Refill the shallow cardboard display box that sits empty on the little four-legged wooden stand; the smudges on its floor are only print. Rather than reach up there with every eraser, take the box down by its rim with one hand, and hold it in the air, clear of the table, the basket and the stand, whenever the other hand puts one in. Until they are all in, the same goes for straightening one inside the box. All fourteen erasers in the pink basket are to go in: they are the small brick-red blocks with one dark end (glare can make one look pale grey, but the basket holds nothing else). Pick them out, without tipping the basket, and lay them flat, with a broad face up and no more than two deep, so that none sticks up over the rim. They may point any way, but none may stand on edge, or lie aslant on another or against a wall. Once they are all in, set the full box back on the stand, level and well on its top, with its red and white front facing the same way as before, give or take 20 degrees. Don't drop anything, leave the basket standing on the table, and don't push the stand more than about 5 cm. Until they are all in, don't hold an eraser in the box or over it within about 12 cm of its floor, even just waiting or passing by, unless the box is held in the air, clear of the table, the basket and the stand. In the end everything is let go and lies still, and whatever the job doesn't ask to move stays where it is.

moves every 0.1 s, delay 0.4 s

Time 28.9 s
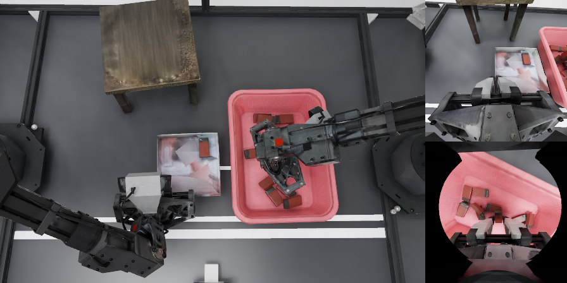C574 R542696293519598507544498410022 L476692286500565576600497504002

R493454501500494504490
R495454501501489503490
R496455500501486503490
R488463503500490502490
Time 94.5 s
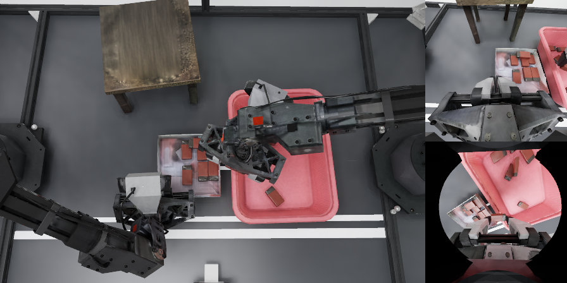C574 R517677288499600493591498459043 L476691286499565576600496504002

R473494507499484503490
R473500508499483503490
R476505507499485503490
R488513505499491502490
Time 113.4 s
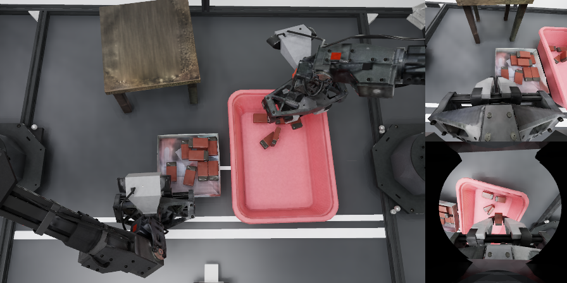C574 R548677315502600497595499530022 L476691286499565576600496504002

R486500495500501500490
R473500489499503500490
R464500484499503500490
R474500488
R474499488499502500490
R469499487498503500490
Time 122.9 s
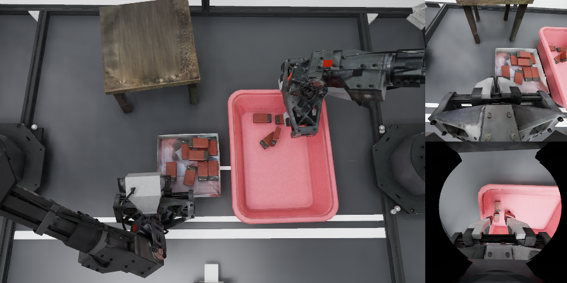C574 R547682318497600506509506401034 L476691286499565576600496504002

R501515499502500500500
R502530498504499499500
R502528497503498499500
R500525498503498500500
R499525500504499501500
R500525502503499501500
R500521502
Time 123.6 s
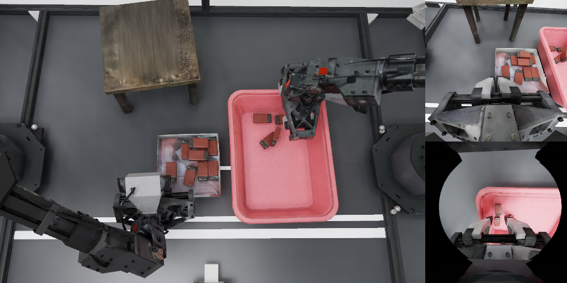C574 R548687319498600508507508401034 L476691286499565576600496504002

R500515502
R501512502
R502508504
R502506505
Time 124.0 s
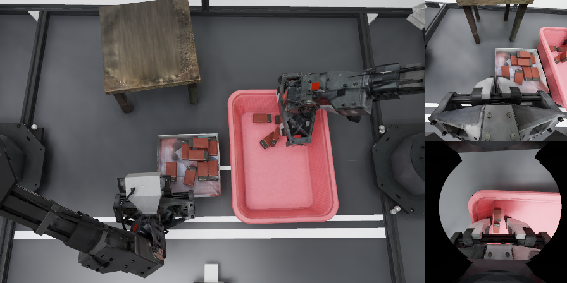C574 R548697319498599512508512401034 L476691286499565576600496504002

R502503505501501500479
R501501505501501501480
R501501506501501500487
R501501507501500500490
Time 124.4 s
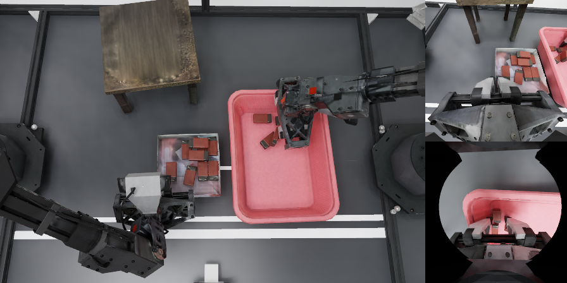C574 R547699318497599512509512401033 L476691286499565576600496504002

R498490507501500501490
R495479507501500502490
R495466507501498502490
R493456504501495503490
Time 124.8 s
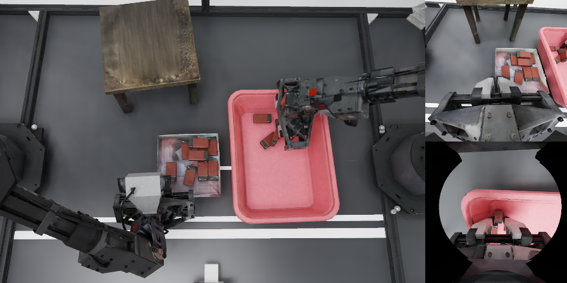C574 R547699318497599512509512401023 L476691286499565576600496504002

R494453502501490503490
R495454502500487503490
R487460500500491502490
R479466499501497501490
R481477500
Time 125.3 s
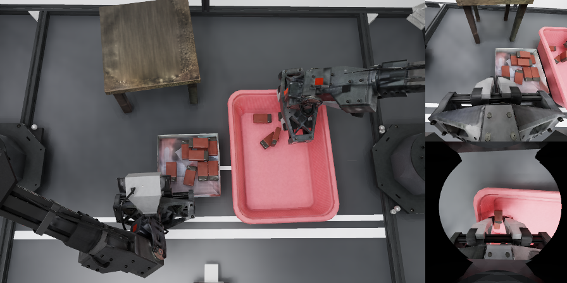C574 R548692319498599512511512401023 L476691286499565576600496504002

R488488498
R493495499
R494495499
R495496499
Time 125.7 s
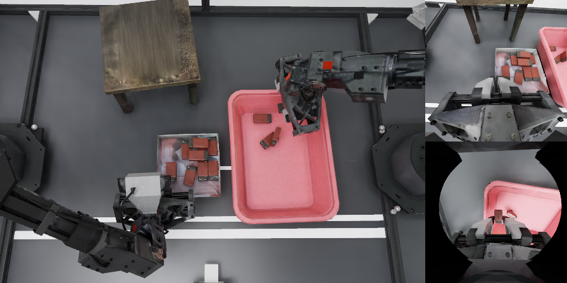C574 R545679320496599512521512403023 L476691286499565576600496504002

R495495499
R496496499
R497497499
R498498500
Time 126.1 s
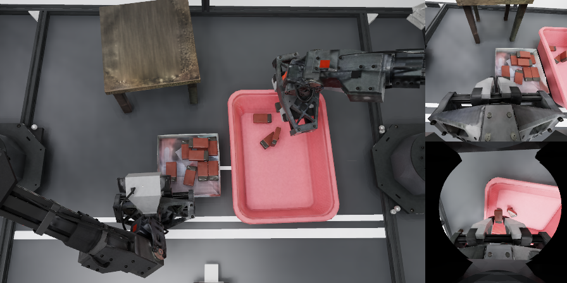C574 R544678320497599512521512403023 L476691286499565576600496504002

hold
hold
hold
R500500500501476497490
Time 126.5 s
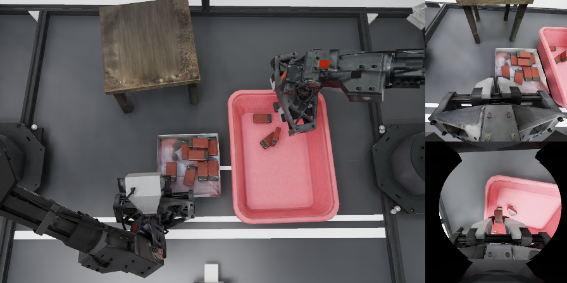C574 R542677319496599512522513403023 L476691286499565576600496504002

R500500500501453494490
R486499495501458495490
R472500490499475497490
R463501486499483499490
R461501485498484499490
R460501485498484498490
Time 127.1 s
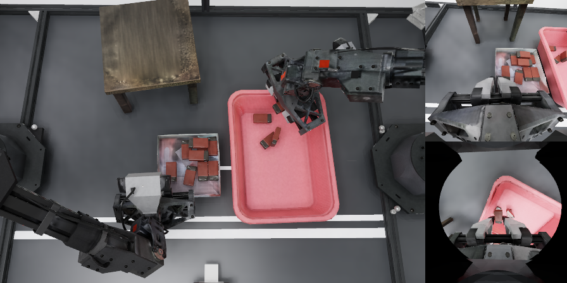C574 R542677319496599511553512416023 L476691286499565576600496504002

R461501486498485498490
R461501486498485499490
R461501486498485499490
R461500486499485499490
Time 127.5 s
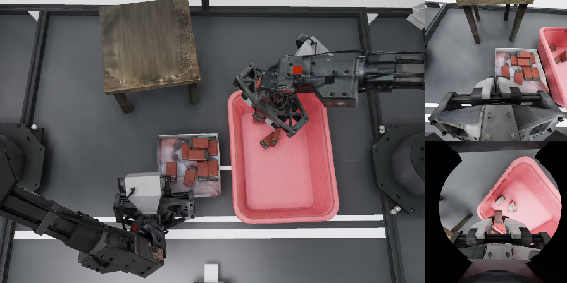C574 R532676316495599509571510430023 L476691286499565576600496504002

R460500485499485499490
R459499485498484499490
R464498487498485499490
R465498488498485499490
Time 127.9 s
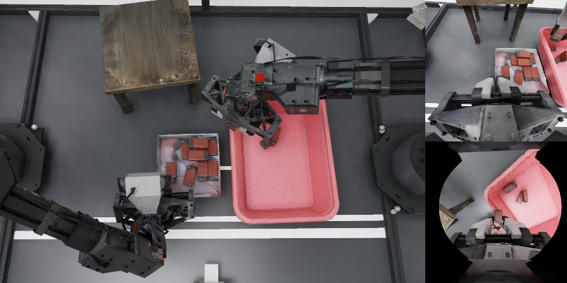C574 R516677311496600506584507447023 L476691286499565576600496504002

R463497488498483499490
R470497490498486500490
R470496489498485500490
R467496488498481500490
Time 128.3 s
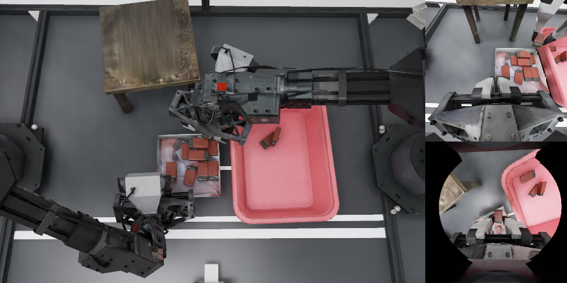C574 R503677307497600503593504464023 L476691286499565576600496504002

R468501489498479500490
R473507489498479500490
R485516493498488500490
R495521497499495500490
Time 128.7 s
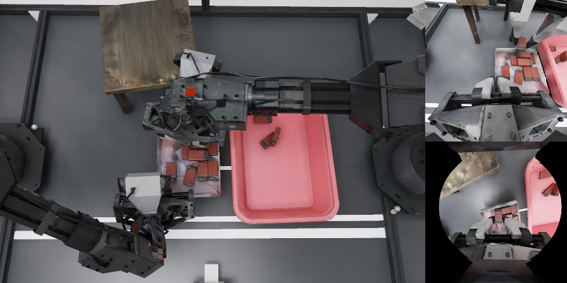C574 R491678303499600500599501483023 L476691286499565576600496504002

R500518500
R502515501
R502510501
R502507501
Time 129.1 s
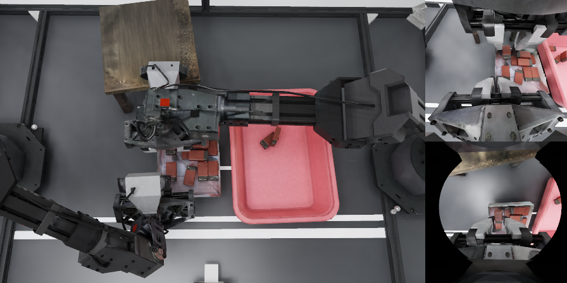C574 R484683300501600498600499503023 L476691286499565576600496504002

R501503501
hold
R500496501500500501514
R499492501500500501505
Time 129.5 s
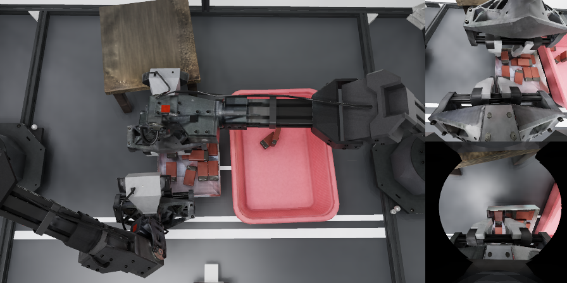C574 R484689300501600498600499504023 L476691286499565576600496504002

R498482501500500502500
R497471501500500504500
R497459501500500504500
R497446501500500504500
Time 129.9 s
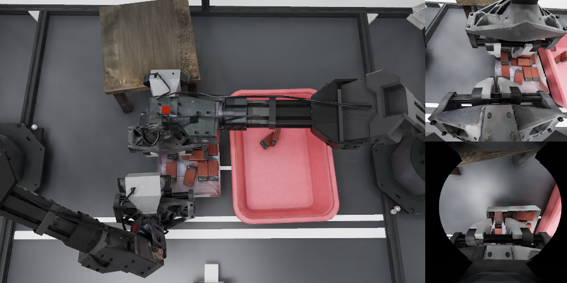C574 R484690300501600498600499504028 L476691286499565576600496504002

R506450507501492504500
R516463513502485503500
R524475517502481502500
R528483518502480501500
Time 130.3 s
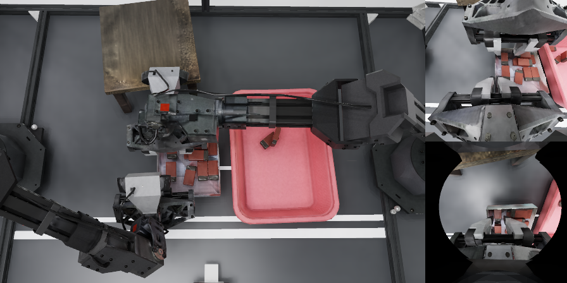C574 R484685300502600497600498504028 L476691286499565576600496504002

R529485518501480502500
R529486518501480502500
R529487517501480502500
R529488516502480502500
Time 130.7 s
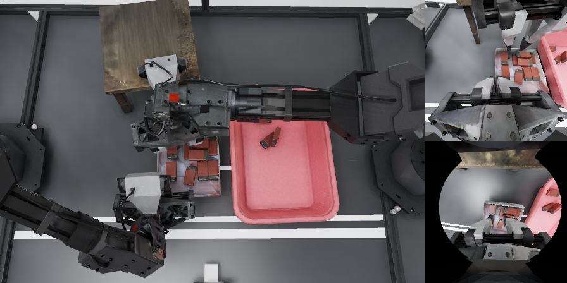C574 R490678302503600499597497524028 L476691286499565576600496504002

R530489516502480502500
R529489516501480502500
R529490516501480502500
R530492516501480501500
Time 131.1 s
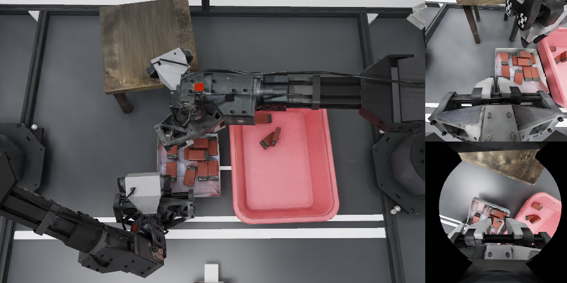C574 R500678306505600501587496550028 L476691286499565576600496504002

R530492515502480502500
R530492515502480501500
R520493511501488502500
R518493510501490502500
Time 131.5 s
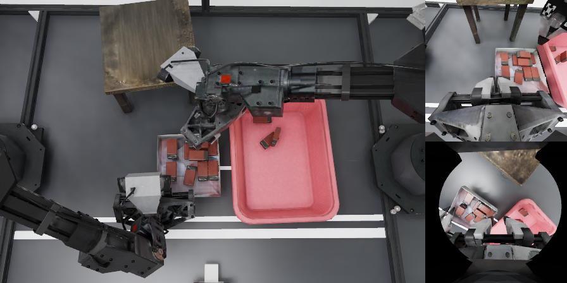C574 R509677311505600503569495572028 L476691286499565576600496504002

R519495510501489501500
R519494510501488501500
R513495508500493501500
R511495507500495502500
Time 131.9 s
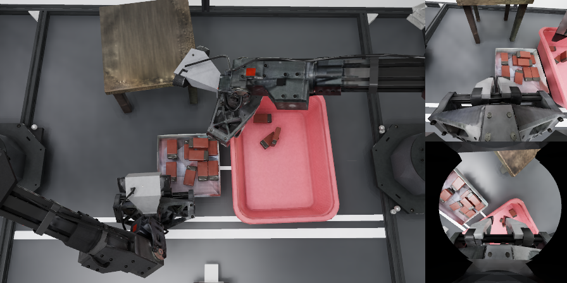C574 R517677314505600505553493584028 L476691286499565576600496504002

R511495506500495502500
R511496507501494502500
R510496507501495501500
R510496507500495501500
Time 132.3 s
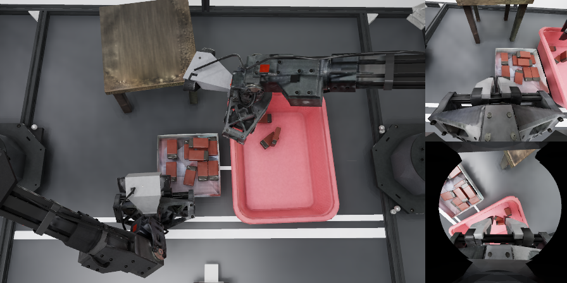C574 R523677316505600506540492591028 L476691286499565576600496504002

R510497506500495501500
R510497506500496502500
R506496504
R504496504
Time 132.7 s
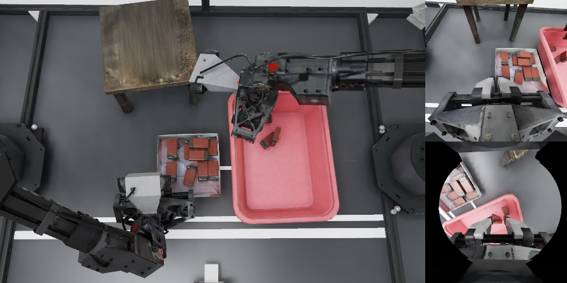C574 R525677317504600507533492594028 L476691286499565576600496504002

R503496504
R503496503
R503496503
R503496503
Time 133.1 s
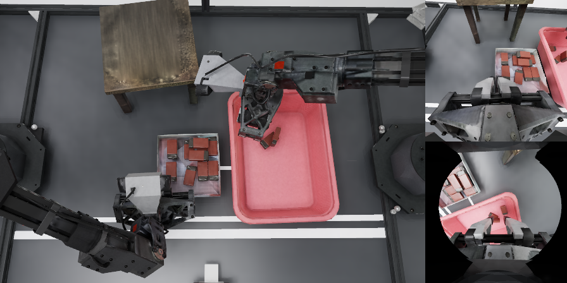C574 R527677318504600507528492596028 L476691286499565576600496504002

R502497503
R501499502
hold
R507503502501494499500
R512505504501489499500
